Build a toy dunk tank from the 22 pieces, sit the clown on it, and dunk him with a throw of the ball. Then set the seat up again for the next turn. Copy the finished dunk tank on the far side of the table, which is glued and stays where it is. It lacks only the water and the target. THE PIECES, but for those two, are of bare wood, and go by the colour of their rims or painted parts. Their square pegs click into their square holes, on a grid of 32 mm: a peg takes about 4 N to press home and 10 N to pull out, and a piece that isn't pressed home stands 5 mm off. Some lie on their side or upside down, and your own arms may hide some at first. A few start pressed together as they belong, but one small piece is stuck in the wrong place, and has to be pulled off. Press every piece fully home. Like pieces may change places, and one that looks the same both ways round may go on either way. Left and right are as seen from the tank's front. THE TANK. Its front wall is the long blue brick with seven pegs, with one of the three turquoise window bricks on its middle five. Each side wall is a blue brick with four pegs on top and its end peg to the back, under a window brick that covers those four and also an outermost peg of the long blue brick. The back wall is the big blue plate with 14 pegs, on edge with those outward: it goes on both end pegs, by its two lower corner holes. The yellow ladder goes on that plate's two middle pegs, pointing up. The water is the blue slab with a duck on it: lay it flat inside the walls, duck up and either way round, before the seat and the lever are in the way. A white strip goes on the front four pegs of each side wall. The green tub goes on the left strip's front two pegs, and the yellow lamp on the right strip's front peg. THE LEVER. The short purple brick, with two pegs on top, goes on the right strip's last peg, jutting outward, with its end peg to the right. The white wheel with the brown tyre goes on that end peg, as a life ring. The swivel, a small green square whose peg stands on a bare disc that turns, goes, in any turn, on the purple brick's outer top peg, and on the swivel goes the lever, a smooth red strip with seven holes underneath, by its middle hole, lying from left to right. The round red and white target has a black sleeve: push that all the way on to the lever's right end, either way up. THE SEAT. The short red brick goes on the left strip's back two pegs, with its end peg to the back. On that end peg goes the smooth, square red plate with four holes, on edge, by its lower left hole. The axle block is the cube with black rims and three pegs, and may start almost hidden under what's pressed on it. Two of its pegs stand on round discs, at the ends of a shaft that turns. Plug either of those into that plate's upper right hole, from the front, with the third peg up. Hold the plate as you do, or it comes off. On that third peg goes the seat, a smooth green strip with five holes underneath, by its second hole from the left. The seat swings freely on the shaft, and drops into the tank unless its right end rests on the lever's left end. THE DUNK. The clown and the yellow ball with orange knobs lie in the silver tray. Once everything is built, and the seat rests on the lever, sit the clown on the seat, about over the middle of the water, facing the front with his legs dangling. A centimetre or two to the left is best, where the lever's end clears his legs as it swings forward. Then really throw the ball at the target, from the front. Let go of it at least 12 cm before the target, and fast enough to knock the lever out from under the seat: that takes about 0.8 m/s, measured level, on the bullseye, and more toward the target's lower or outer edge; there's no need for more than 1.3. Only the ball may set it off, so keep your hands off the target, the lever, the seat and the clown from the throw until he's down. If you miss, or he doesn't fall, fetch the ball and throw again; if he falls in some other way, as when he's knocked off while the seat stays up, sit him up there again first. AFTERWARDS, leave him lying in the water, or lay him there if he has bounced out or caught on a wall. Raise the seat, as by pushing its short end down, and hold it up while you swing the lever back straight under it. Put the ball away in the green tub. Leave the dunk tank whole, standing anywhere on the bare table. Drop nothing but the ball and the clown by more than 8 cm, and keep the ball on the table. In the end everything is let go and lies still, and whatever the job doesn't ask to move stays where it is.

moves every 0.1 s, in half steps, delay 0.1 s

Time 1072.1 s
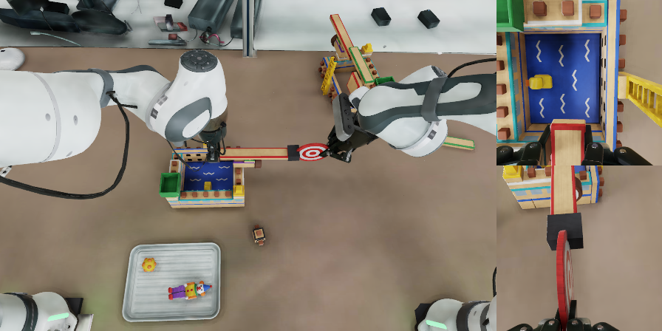C563 R556693356452588502504500600006e625560274 L480694354500600500498500600032e409570277

R508506502 L500498496
R508506502 L500498496
R510506503 L500498496
R510506503 L500498496
R508506502 L500498496
R508506502 L500498496
R508506502
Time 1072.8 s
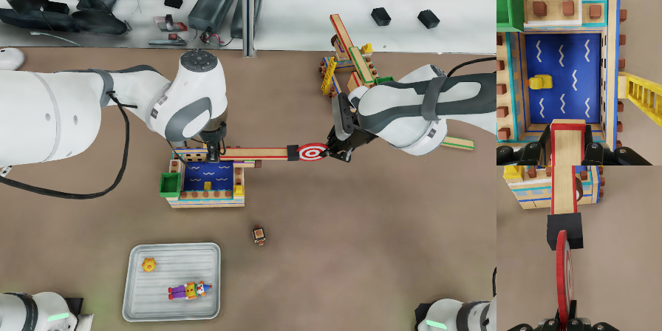C563 R556693356452588501503501600006e625560275 L480694354500600500498500600032e409570277

R508504502
R509504500
R509504500
R509504500
R513504500
R520504501
R525504499
R521504499
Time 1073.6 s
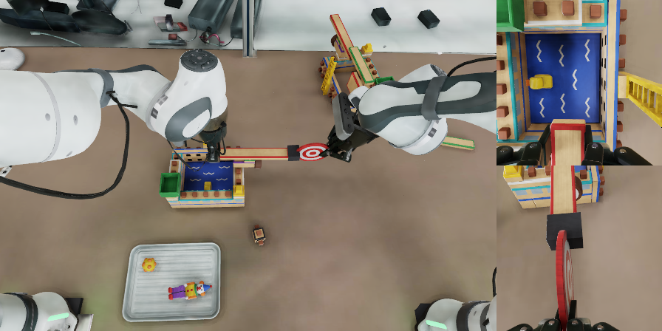C563 R556693356452588501503501600006e626560275 L480694354500600500498500600032e409570277

R514504498
R505502494
R501500494500500500494 L495498502
R501498494 L492498503
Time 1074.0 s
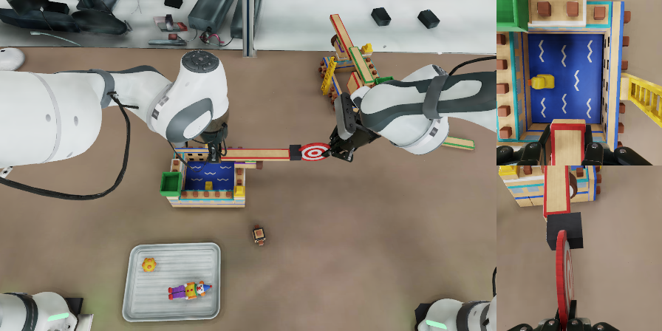C563 R558694356452588500504502600006e626560275 L481694353501600500499500600032e410570277

R501498494 L492498503
R500496496 L492498503
R500496496 L492498503
R500496496 L492498503
R500496496 L492498503
R500496496 L492498503
R500496496 L492498503
R500496496 L492498503
R502496496 L492498503
R502496496 L495498502
R504496497 L495498502
R504496497 L495498502
R509496495 L495498502
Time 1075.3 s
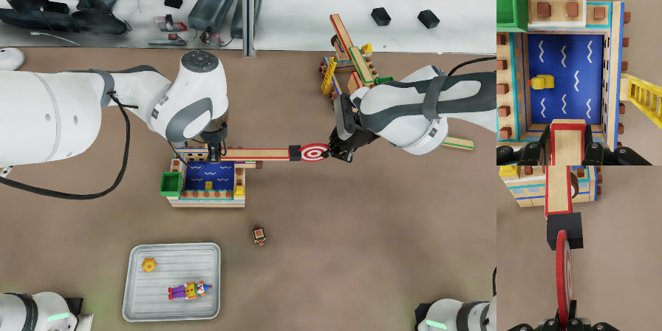C563 R557694356452588500504502600006e626560276 L481694353501600500499500600032e409570277

R514496494 L495498502
R520496492 L495498502
R517496493 L495498502
R512494494 L496498500
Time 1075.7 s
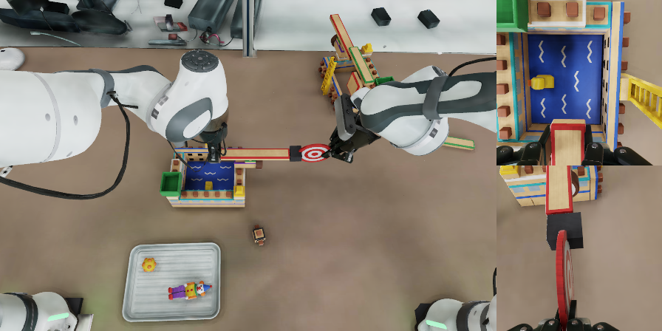C563 R558695356452588500505503600005e626560276 L481694354501600500499500600032e409570277

R505492494 L496498500
R502492492
R503492493
R506492496
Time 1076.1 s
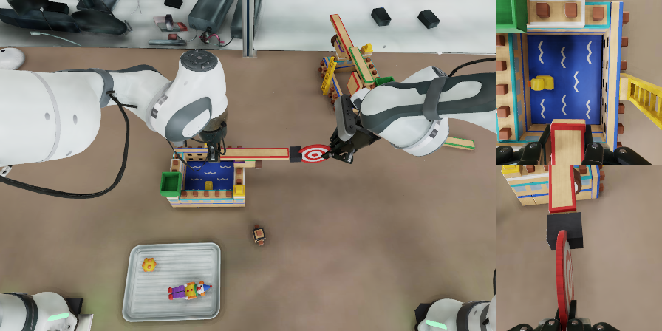C563 R558695355452588500505503600005e626560276 L480694354501600500498500600032e409570277

R508492497
R508492497
R508492497
R508492497
R508492497
R508494497
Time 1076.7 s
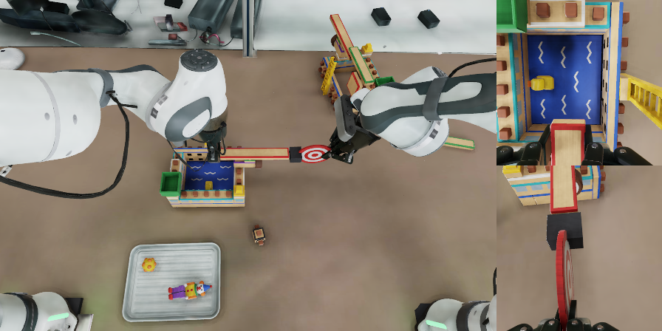C563 R558695355452588500504502600005e626560275 L480694354501600500498500600032e409570277

R505494498
hold
hold
hold
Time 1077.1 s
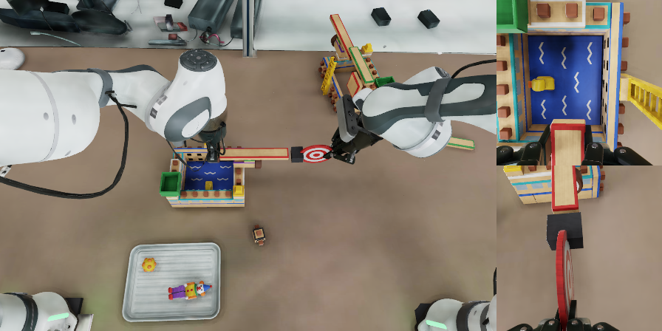C563 R559694355453588501504501600005e626559273 L480694354501600500498500600032e409570277

hold
hold
R493502501 L502500501
R487502500 L504500500
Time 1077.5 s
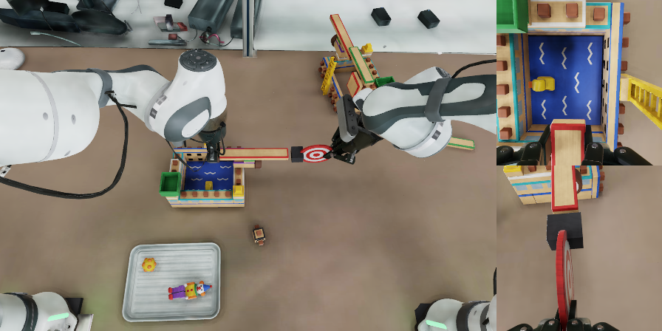C563 R559694355452588501505501600005e626559273 L480694354501600500498500600032e409570277

R487502500
R479500501 L504500500
R473500500 L506500501
R473500500 L506500501
R470500503 L506500501
R468500507 L506500501
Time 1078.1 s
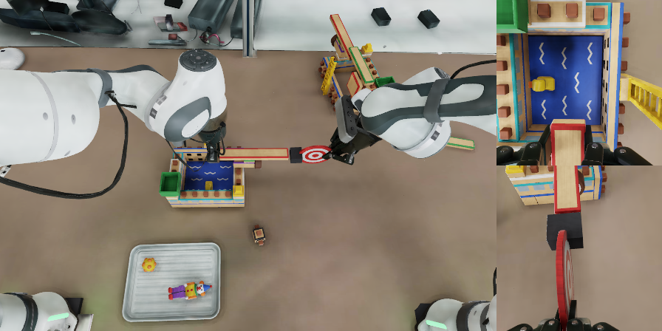C563 R557694354452588501504501600005e625559273 L480694354501600500498500600032e409570277

R470500508499500502494 L506500501
R473502509 L506500501
R478502509 L506500501
R478502509 L506500501
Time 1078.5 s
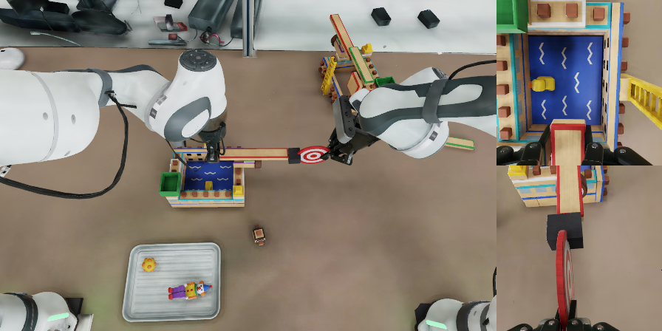C563 R556693354452588501503501600005e625559273 L480694354501600500498500600032e409570277

R478502509 L506500501
R478502509 L506500501
R478502509 L506500501
R478502509 L506500501
R478502509 L506500501
R479502507 L507500499
R481502507 L510500498
R482502505 L510500498
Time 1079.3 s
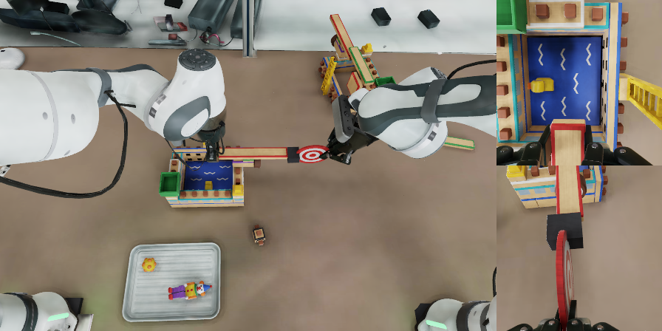C563 R556693354452588501504501600005e625559274 L479694354500600500498500600032e409570277

R484502506 L510500498
R484502506 L510500498
R484502506 L511500496
R484502506 L510500498
R484502506 L510500498
R484502506 L510500498
R484502506 L510500498
R484502506 L510500498
R482502505 L510500498
R493502505 L510500498
R501502507 L510502498
R508502506 L510502498
R514502509 L510502498
R514502511 L509502500
R519504516 L506502501
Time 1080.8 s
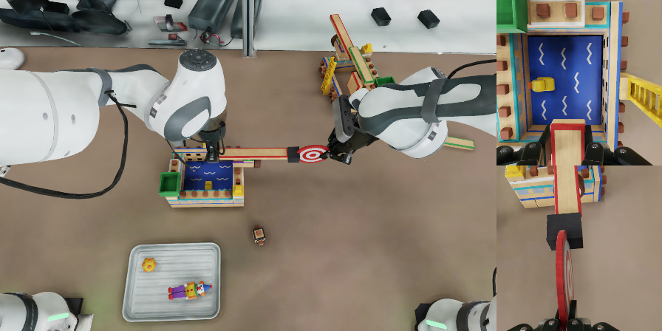C563 R556693354452588501504501600006e625560274 L480694354500600500498500600032e409570276

R515504514 L506502501
R513506511 L501502507
R511504510 L498504508
R508504511 L498504508
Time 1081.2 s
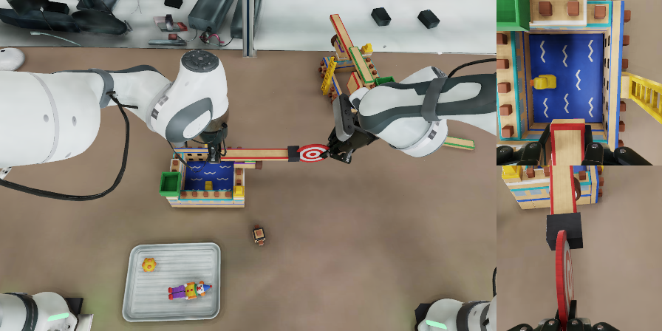C563 R556694355452587501505501600006e625560274 L481694353500600500499500600032e409570276

R508504511 L498504508
R508504511 L498504508
R508504511 L498504508
R508502511 L498504508
R509502509 L498504508
R512502508 L497504505
R513502506 L497504505
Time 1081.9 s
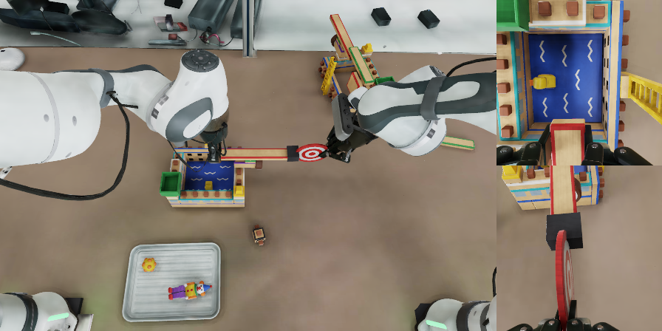C563 R555694356451587501504502600006e626560275 L481694353500600500499500600032e409570276

R513502504 L496504503
R513502504 L496504503
R514502502 L496504503
R514502502 L496504503
R514502502 L496504503
R514502502 L495504502
R519502502 L495504502
R525504503 L495504502
R528504502 L496504500
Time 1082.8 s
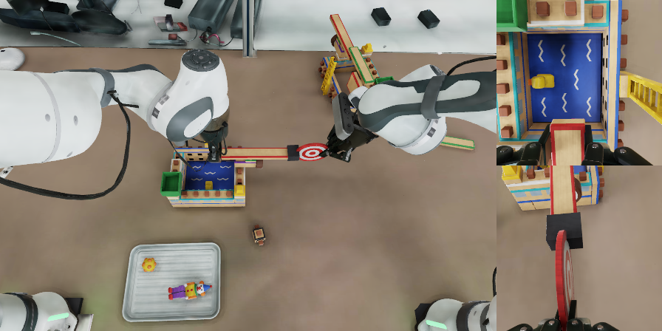C563 R556694356451587500504502600006e626560276 L481694354501600500499500600032e410570276

R524504501 L496504500
R516504499 L496504500
R505504494 L496504500
R497504488 L496504500
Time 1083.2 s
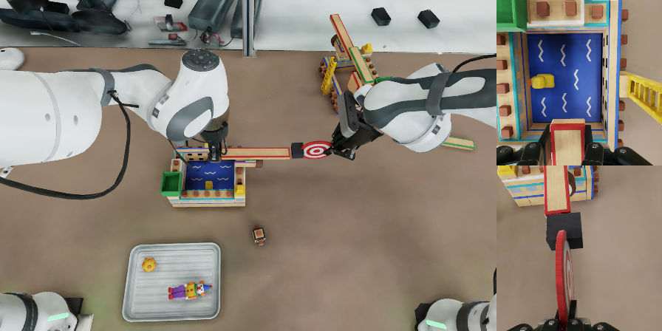C563 R559694358451587501505502600006e627560276 L481694354501600500499500600032e410570277

R495506487 L496504500
R495506487 L496504500
R495506487 L496504500
R495506487 L496504500
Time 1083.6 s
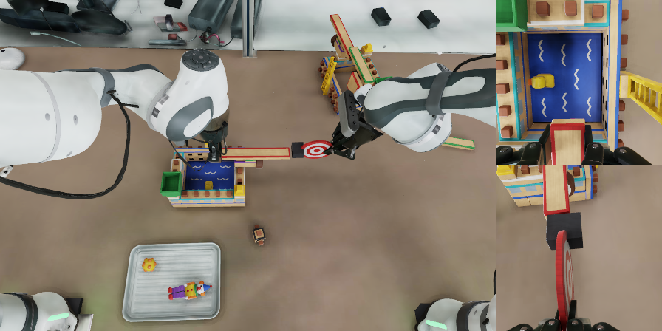C563 R559694358451587501505501600006e627560276 L481694354501600500499500600032e409570277

R495506487 L496504500
R495506487 L496504500
R495504487 L496504500
R498504490 L496502500
R502502492 L496502500
R503502495 L496502500
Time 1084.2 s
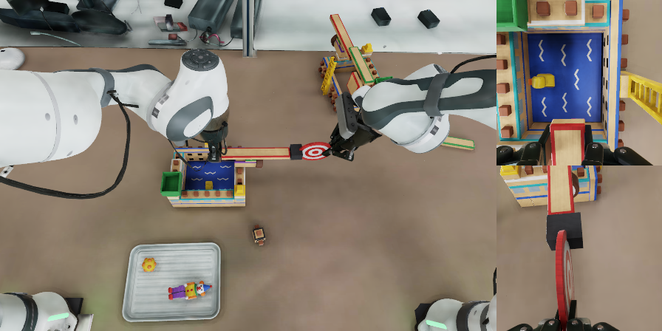C563 R558694357451587500504502600006e627561276 L481694354501600500499500600032e409570277

R504502495 L496502500
R504502495 L496502500
R504502495 L496502500
R504502495 L496502500
R504502495 L496502500
R504500495 L496502500
R504500497 L496502500
L496502500
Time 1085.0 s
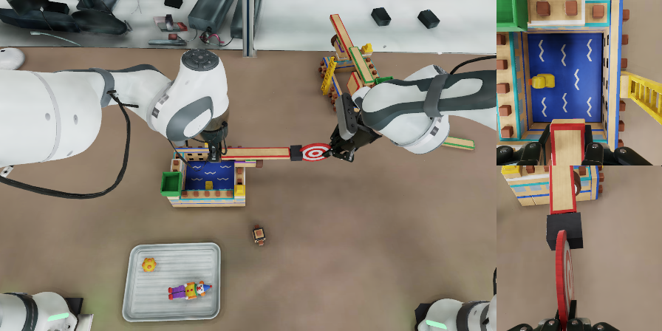C563 R558695357451587500503502600006e627561276 L481694354501600500499500600032e409570277

L496502500
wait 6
R501494503501498498494
R500490504
R500490504
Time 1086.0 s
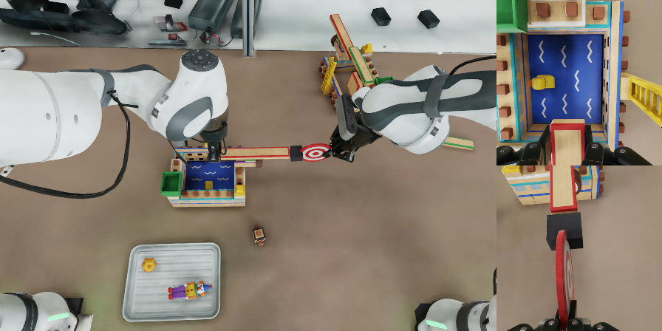C563 R558695356452587500503502600006e627561276 L481694354501600500498500600032e409570277

R498490504
R498490504
R497490505
R497490505
R497490505
R497490505
R497488505
R498490504
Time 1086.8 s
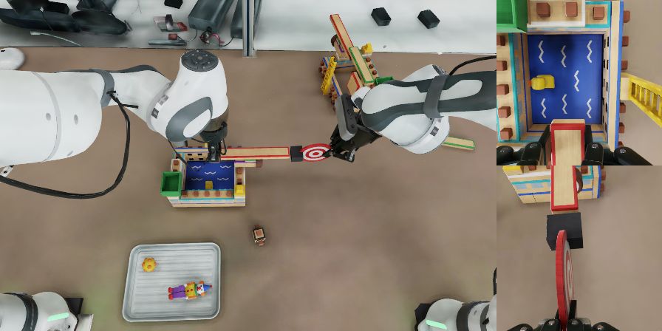C563 R558695357452588500502501600006e627561276 L481694354501600500498500600032e409570277

R499492502
R501494498
R499494497
R499494497
R499494497
R501494498
R501494498
R501496498
R499496497
R499496497
R499496497
R501496498
R499496497
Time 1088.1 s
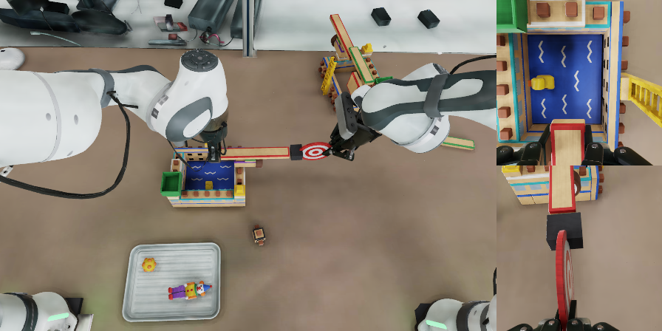C563 R558694357452588500502501600006e627560276 L481694354501600500498500600032e409570277

R500494496
R500496496
R499496497
R499498497
R499498497
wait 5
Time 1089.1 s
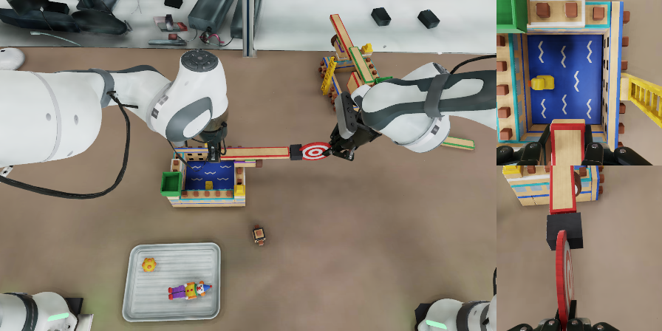C563 R558694357452588500502501600005e626560276 L480694354501600500498500600032e410570277

hold
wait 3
R496500500 L502498501
R489500499 L504498500
R486498498 L504498500
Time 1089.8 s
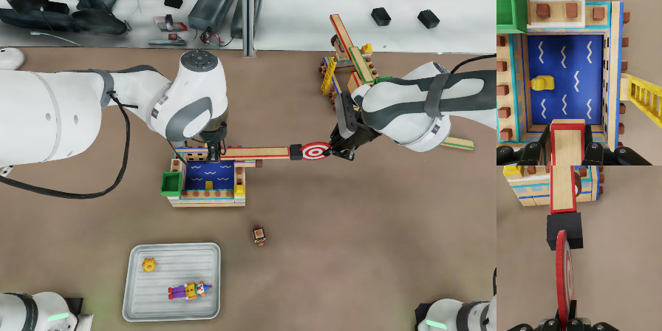C563 R558693357452588500502502600005e626560276 L480694354501600500498500600032e409570277

R483500498 L506498501
R482500500 L506498501
R478500500501500498494 L506498501
R480500499 L506498501
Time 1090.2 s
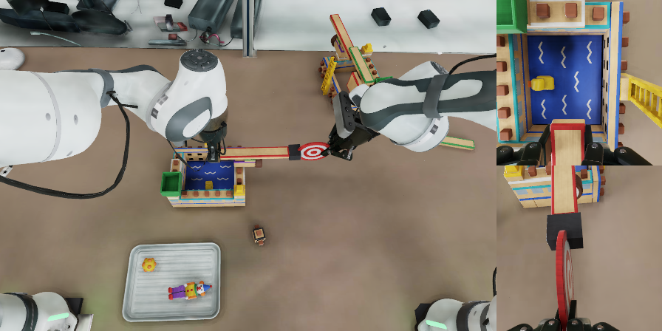C563 R557693357452588499502502600005e626560275 L480694354501600500498500600032e409570277

R480502499 L506498501
R481502498 L509498500
R481502498 L509498500
R481502498 L509498500
